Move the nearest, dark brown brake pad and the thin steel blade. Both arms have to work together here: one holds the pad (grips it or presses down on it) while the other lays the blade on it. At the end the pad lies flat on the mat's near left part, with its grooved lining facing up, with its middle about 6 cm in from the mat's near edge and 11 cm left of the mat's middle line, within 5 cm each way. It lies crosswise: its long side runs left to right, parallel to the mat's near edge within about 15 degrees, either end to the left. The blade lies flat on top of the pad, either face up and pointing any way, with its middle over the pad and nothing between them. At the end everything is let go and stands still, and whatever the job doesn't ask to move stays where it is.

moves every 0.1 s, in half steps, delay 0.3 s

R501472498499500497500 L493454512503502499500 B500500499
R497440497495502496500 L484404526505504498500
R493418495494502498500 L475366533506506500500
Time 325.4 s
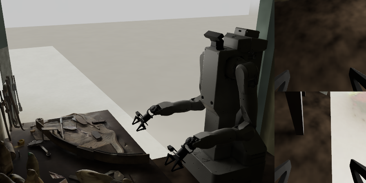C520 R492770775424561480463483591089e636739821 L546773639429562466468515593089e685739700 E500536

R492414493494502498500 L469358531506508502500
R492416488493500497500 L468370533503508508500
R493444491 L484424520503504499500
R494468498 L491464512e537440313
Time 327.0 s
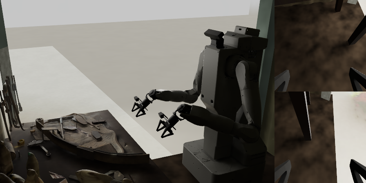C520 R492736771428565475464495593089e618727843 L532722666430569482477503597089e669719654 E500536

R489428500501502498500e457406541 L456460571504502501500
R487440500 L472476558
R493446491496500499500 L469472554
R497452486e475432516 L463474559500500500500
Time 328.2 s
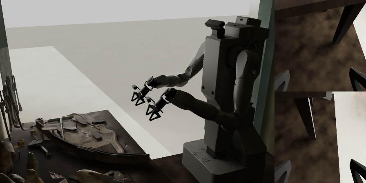C520 R494714764436571471463504593089e599698858 L514712700433573486481502598089e647707674 E500536

R498480478494500493500e463456514 L476486536e476486529
R494478487 L479484533500502500500
R476468506499506502500 L482486532
R489480496e470472510 L485486522
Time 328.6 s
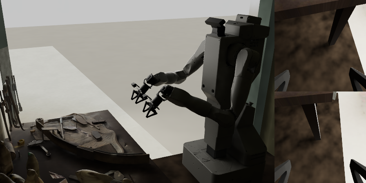C520 R493709761439573469463508593089e594692859 L510709708433573487481500598089e643706683 E500536

R497490490497500497500e468464518 L487488518
R494484493 L487486518
R480472507499504502500 L487486517
R489480496e475472510 L488486519
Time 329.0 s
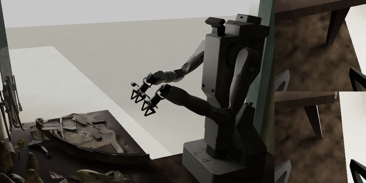C520 R492707760438573470465509593089e591689860 L508709712433573488482500598089e641705686 E500536

R496490494e472466517 L490488515
R496488499e480476514 L493488512e492498503
R482478513 L495488507e493504497
R488486504e491502501 L497490503e493506495
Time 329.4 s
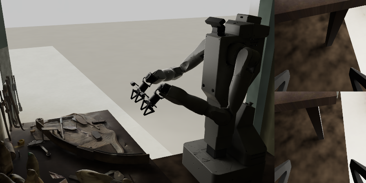C520 R491705759439573469466511593089e587684862 L506709714433573487481500598089e639705688 E500536

R496494500e494508498 L497490503e495508496
R498496499e494508498 L497492503e495508496
R497496501e496508499 L499494504e496508494
R498496499e496508499 L499494502e496508494
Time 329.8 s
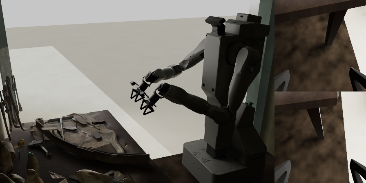C520 R490703760438573470466510593089e585681864 L506708715433574487481500598089e639704689 E500536

Re496508499 Le497508492
Re496508500 Le497508492
Re496508500 Le497508492
Re496510499 Le497508492
Re496510499 Le497510492
B505498501
B509496502
B514494503
B517492504
B518490504
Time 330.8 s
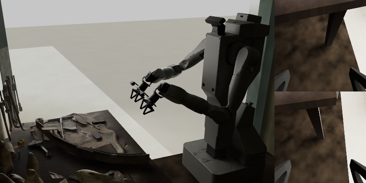C520 R489704760438573470466510594089e584681864 L505708715433573487482500598089e638704689 E500536

B518490504
B518489504
B518490505
B518490505
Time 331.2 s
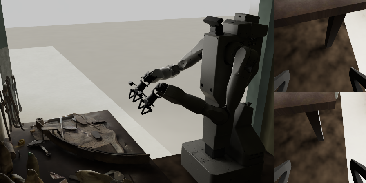C520 R485704760438573470466509594089e581681863 L502708715433573487481500598089e635704689 E500536

B518490505
B518490505
B518490504
B518490504
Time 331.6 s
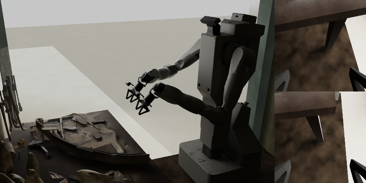C520 R480704759439573470465509593089e575681863 L497708713433573487481500598089e630704689 E500536

B518489505
B518489505
B518489505
B518490505
